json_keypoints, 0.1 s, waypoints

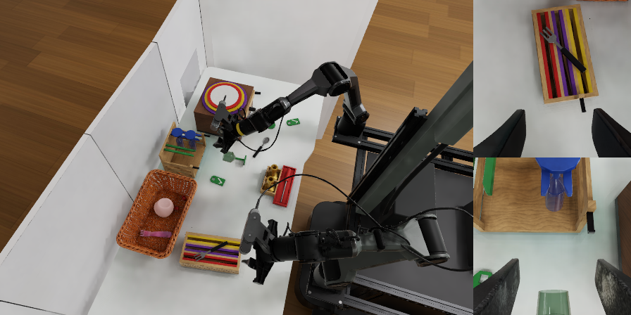R 467 -53 136, 63 3 -77, 5 -100 1, 55. L 237 344 241, 54 0 -84, 1 -100 0, 50. Camera 206 568 1107, 15 -50 -85, -96 -29 0
{"right": {"points": [391.6, -55.9, 229.4, 465.4, -15.5, 136.0, 469.5, -90.2, 136.9]}, "left": {"points": [172.7, 343.8, 342.3, 237.6, 309.1, 241.2, 237.0, 379.4, 241.1]}}

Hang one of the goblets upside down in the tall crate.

{"right": {"points": [336.7, -57.8, 201.8, 408.4, -17.3, 106.8, 412.4, -92.0, 107.5]}, "left": {"points": [173.1, 343.4, 341.8, 237.6, 308.3, 240.5, 237.7, 378.9, 240.7]}}
